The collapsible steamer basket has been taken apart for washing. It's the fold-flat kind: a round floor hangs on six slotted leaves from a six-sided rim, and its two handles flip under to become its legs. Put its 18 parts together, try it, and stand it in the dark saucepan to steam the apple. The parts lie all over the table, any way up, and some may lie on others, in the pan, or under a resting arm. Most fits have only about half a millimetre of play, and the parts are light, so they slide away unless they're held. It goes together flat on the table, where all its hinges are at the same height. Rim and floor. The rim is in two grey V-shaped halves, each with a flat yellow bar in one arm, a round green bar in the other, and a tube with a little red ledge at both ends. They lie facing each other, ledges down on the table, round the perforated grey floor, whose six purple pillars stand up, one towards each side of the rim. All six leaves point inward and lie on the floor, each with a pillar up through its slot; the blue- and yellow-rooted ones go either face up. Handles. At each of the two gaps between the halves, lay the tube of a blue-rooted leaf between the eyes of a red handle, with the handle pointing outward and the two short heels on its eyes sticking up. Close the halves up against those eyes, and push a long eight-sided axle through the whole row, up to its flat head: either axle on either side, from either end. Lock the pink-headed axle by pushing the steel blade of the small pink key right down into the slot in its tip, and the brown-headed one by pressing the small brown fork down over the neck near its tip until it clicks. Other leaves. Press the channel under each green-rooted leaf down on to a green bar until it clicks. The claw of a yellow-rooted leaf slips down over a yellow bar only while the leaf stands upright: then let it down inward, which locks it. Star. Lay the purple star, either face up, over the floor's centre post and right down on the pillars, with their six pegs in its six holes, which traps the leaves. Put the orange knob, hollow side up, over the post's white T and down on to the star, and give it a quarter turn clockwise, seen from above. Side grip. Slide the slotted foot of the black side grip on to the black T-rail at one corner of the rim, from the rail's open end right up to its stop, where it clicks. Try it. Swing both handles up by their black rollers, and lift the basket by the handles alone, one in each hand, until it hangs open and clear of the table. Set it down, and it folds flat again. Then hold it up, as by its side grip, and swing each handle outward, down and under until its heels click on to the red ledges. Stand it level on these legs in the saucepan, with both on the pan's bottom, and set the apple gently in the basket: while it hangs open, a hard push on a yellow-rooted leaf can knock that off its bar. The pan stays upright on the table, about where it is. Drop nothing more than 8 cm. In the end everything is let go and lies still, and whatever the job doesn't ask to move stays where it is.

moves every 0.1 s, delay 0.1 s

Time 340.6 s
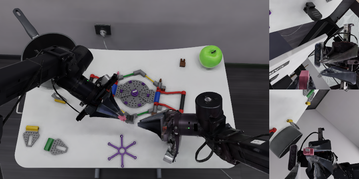C565 R506670304406531513468425442017 L493674311576550460564438545009

R510500514488511494500 L500519520516506511491
R513504519485515493500 L500519523517506510492
R516507519484517493500 L500518524517506510491
R518507518484517493500 L500517525517505511492
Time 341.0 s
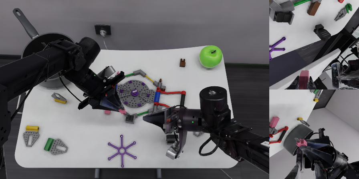C565 R510670309411540520455421459017 L492680319565568466576441527009

R519506516484517492500 L500516526518505511492
R519507514484517492500 L499516528518505511491
R521508512484518493500 L498514530518505511491
R522508511484518493500 L498513530518505511491
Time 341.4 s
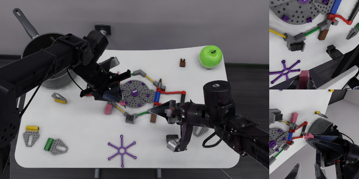C565 R516672314420552529442420484017 L491686329552582478585449510009

R523506510485518493500 L498512531518505511491
R523506509485518493500 L498511532517504511491
R525506506485518492500 L498509533517504511491
R526506505486518492500 L498508534518504512491
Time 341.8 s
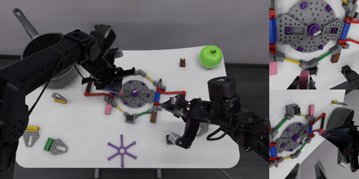C565 R524674318431564534435425510017 L490690340539592493592461496009

R527505503486519492500 L498506534518504512491
R528505501486519493500 L497505534518503512491
R528504499486519493500 L496504535518502513491
R529504497486519492500 L496503536518502513491
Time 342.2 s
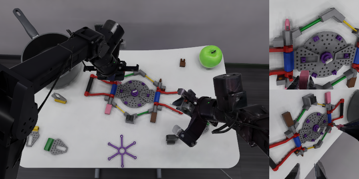C565 R533675319445575536434434536017 L488693351523597511597479485010

R530503495487519492500 L497504535518502513491
R530502493487519491500 L497505534518502513491
R530501491487519491500 L498513523512501508491
R531501490488519491500 L500519513506500503491
